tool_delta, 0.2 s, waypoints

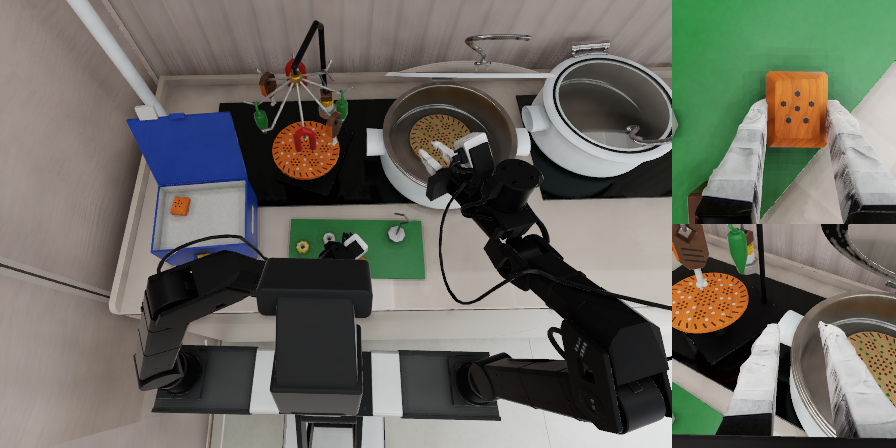R 164 553 365, -45 21 87, 88 -1 47, 28. L 32 813 224, 53 74 42, 63 0 -78, 35. Camera 844, -1 93 37, 100 1 0

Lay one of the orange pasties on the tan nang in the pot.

R500500500500500500503 L501499500500500500490
